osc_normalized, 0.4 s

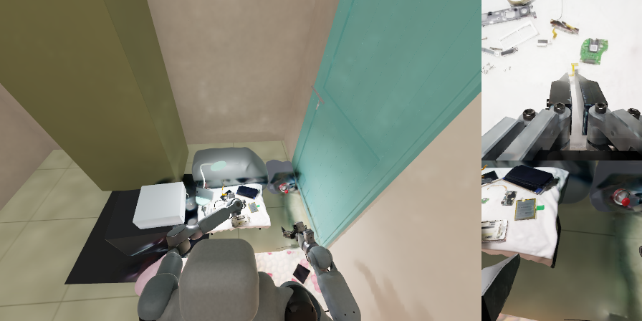R 418 -340 211, 79 20 -58, 25 -97 1, 101. L 629 9 22, 42 9 -90, 23 -97 0, 6. Camera -64 -38 1297, 68 -2 -73, -2 -100 0

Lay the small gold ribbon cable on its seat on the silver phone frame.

[0.000, 0.000, 0.000, 0.000, 0.000, 0.000, -1.00, -0.244, -0.082, 0.071, 0.005, -0.001, -0.410, 0.99]
